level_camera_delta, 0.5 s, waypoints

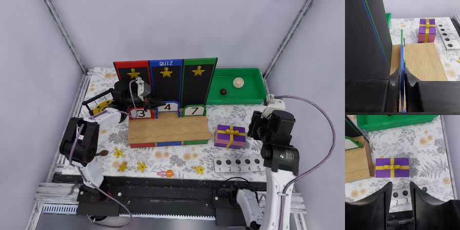R 326 696 363, 12 57 82, 99 0 -14, 32. L -38 781 530, 100 2 6, 6 7 -100, 5. Camera 999, 0 86 51, 100 -1 0

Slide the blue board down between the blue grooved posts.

R500500500499500500501 L500508498499500501495
